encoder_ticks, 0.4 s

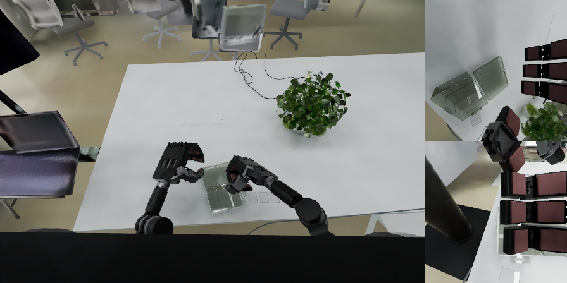R joints 95 -101 -93 -73 49 32 -27, 414 -38 187, 3 100 0, 44 -2 -90, 0, tips -16 94 158, -23 82 114, -25 101 90, -23 122 68. L joints 77 96 123 63 133 -25 19, 516 76 183, 25 -97 5, -85 -20 48, 59, tips -23 -99 157, -25 -154 167, -28 -180 147, -27 -199 118. Torso joints 28. Base. Camera 110 -2 948, 57 3 -82, 2 -100 -2
3133,896,993,1212,2609,2408,1736,0,-16,94,158,-23,82,114,-25,101,90,-23,122,68,2926,3144,3446,2768,3557,1766,2264,59,-23,-99,157,-25,-154,167,-28,-180,147,-27,-199,118,28,0,0,2048

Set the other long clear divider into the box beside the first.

3093,900,880,1219,2543,2185,1696,0,-16,94,159,-22,83,114,-25,101,90,-23,122,68,2958,3252,3265,2752,3520,1846,2334,58,-22,-99,156,-26,-153,167,-28,-180,147,-27,-199,118,28,0,0,2048
